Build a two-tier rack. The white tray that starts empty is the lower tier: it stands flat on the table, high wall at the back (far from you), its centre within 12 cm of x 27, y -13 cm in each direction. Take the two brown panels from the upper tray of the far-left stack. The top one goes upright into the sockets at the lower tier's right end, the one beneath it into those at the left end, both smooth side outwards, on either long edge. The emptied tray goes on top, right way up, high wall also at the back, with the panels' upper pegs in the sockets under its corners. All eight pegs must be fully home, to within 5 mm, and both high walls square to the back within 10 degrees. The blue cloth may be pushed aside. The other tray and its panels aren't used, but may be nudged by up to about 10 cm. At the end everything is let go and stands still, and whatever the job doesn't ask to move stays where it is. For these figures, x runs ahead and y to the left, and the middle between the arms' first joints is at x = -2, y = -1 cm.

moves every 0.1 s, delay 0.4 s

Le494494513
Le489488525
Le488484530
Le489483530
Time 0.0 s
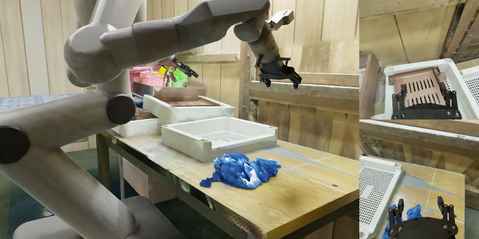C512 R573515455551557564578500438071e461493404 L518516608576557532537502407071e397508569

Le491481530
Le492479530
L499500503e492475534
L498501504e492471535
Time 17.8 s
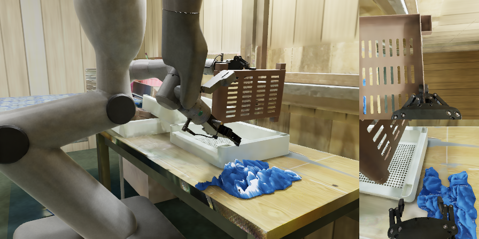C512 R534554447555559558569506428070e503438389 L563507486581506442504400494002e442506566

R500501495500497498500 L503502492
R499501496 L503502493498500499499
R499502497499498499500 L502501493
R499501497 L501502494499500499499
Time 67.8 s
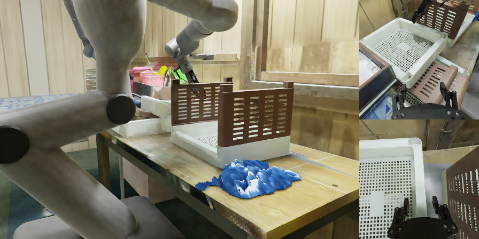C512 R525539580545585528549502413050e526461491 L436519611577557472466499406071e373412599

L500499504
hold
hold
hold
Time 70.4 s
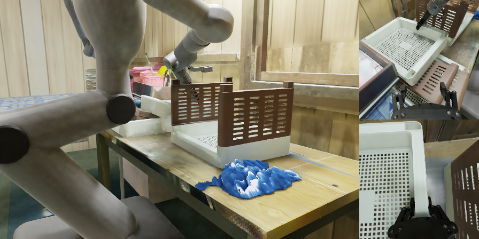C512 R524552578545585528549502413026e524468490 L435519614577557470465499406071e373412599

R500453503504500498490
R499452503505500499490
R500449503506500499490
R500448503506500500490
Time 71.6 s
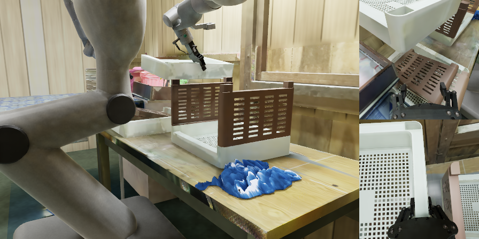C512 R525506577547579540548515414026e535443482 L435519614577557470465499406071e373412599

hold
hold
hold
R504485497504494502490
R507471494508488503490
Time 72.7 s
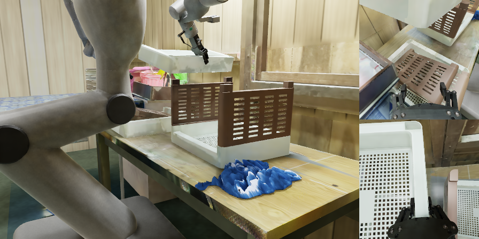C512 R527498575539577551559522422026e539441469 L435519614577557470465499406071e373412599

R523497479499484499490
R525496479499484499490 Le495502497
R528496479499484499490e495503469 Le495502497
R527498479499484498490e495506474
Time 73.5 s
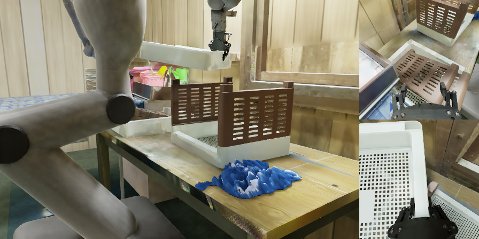C512 R544494559511577562592516463025e540440438 L435518614577557471465499406071e372413598

R524503479500485497490
R523503479500484497490
R524503479499484497490
R521503482499487497490 L511499489500501499500
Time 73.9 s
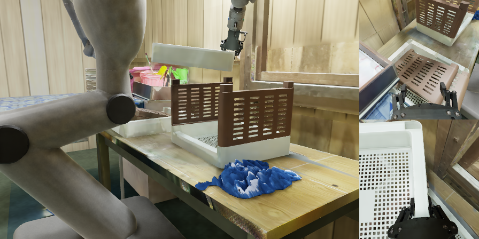C512 R553495551499577563599511488025e538440431 L435519614577557471465499406071e372413598

R519502485500489498490 L522497479
R515502487500489498490 L527494476499502498500
R516502487500490498490 L527494476499502498500
R515501487500490498490 L528495476500502498500
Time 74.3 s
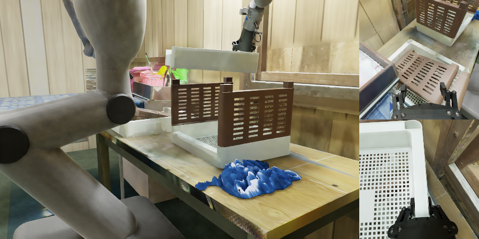C512 R561496543487578561599506513025e537437429 L435519613577557470464499407071e371413598

R516502487500490498490 L528494476500502497500
R515507488500491498490e503505509 L528494476499502497500
R513511489500492498490 L528495475
R511513491500492500490 L528495475499501498500
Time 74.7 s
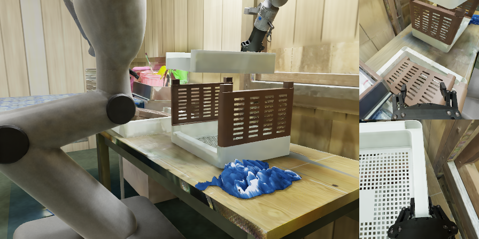C512 R566497537479578559595502530025e538435431 L445518603577556468462498407071e371412598

R507508495500496500490 L528494475499502497500
R503504498 L528495475500502497500
L528495476500502498500
L528494475499502498500
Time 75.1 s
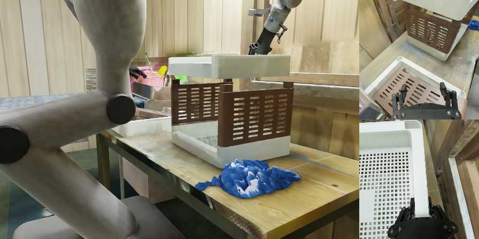C512 R572499532474579555590499544026e539436433 L456517593577554466460498408071e371413598

Re500493503 L529494475499502497500
Re500492503 L526494476499502497500
L517495485
L514496488
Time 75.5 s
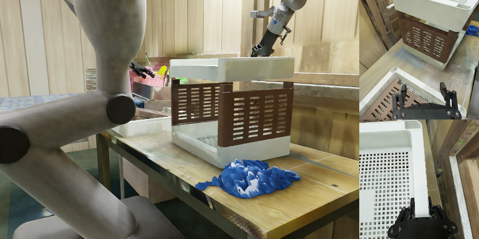C512 R573501531473579555589498546026e539436435 L466515583577552464458499409071e371416600

L514497489
L514496488500501498500
L511497491
L509497492
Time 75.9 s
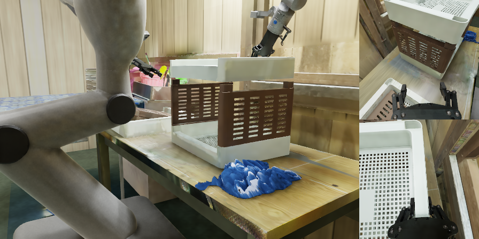C512 R573501531473579555589499546026e539435435 L475514576578550462456499410071e372421603

Re500493504 L508497494
Re500492504 L507498495500501499500
L506498496
L506498497
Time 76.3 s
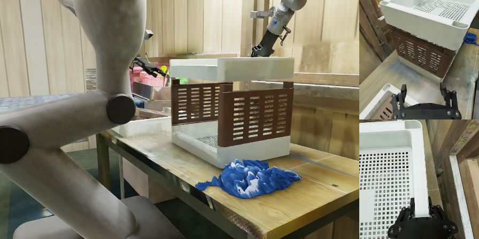C512 R573501531473579555589499546026e539434435 L479514571578549461456499410071e373425604

L506498497
L505498496
L504498498
L502498500
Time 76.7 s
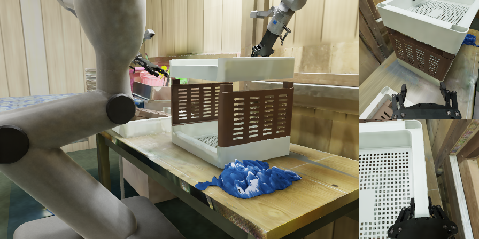C512 R573501531473579555589499546026e539433436 L481513569578549460455499411071e373427605

L501498500
L501498500
hold
hold
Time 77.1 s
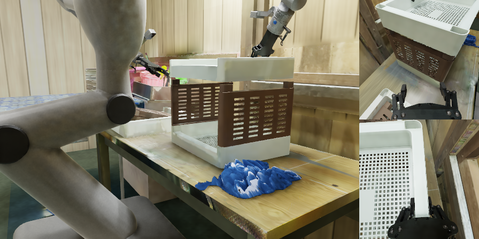C512 R573501531473579555589499546026e539433436 L483513568578549460455499411071e374428606

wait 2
R501503500
R502505499499499501490
R502506498
R501505498
R501505498
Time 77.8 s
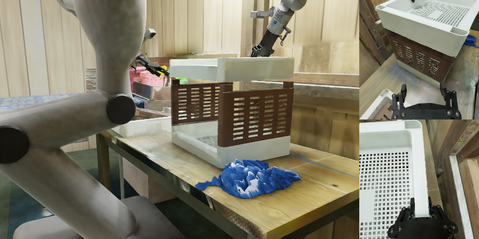C512 R573501531473579555589499546026e539433436 L483513568578549460455499411071e374428606

R502506498
R502505498
R502505498e500495504
R501505498e500494504
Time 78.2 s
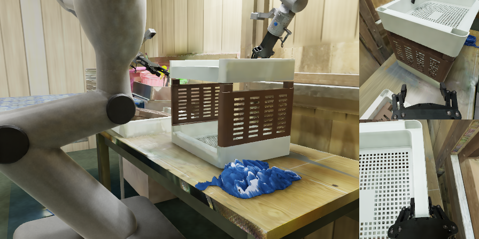C512 R573502531472579554588500547026e539433437 L483513568578549460455499411071e374428606

R502504498
R501503500
R500503501
R500503501
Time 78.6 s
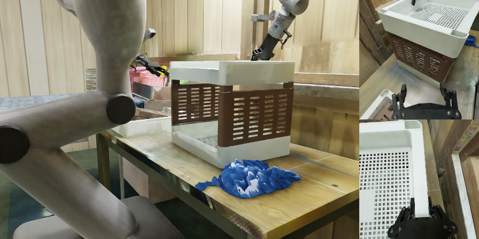C512 R573504531471579554588500547026e539433438 L483513568578549460455499411071e374428606

R500504500
R501504499
R501506499
R501507499
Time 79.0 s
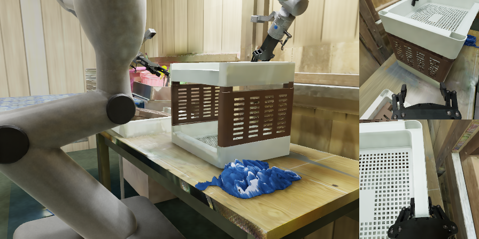C512 R573505531472579554588500547026e539432438 L483513568578549460455499411071e374428606

R501507499
R501507499e501498504
R501507499e501497504
R501506498
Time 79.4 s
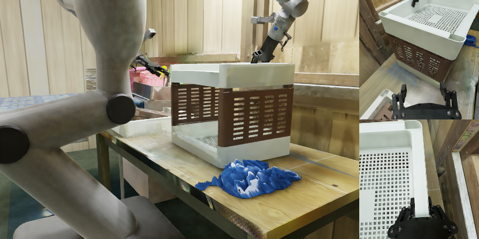C512 R573506531472579554588500547026e540432439 L483513568578549460455499411071e374428606

R501503499
R501502499
R501502499
hold
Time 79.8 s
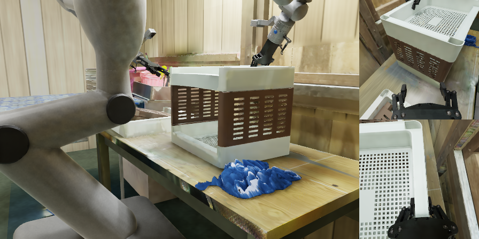C512 R573509531471579554588500547026e540432440 L483513568578549460455499411071e374428606

hold
hold
R501501499499500500524
R501500499499500500524
R500500499499500500520
R500501499499500500505
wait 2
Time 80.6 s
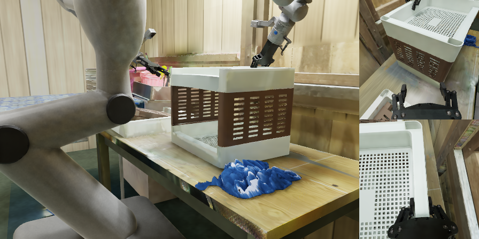C512 R574509531471579554588500547035e540432440 L483513568578549460455499411071e374428606

hold
R500483499
R500466498
R503459491501500500523
R503462482502500500523
R505466475501500499515
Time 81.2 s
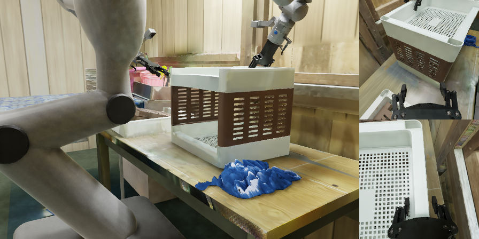C512 R574509531471580553588501547048e540432440 L483513568578549460455499411071e374428606

R505468473
R503481485
R500494496
R498501500
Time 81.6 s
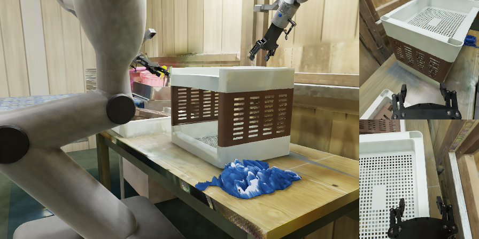C512 R575495525471580553588501547068e538427435 L483513568578549460455499411071e374428606

R498501500
hold
hold
hold
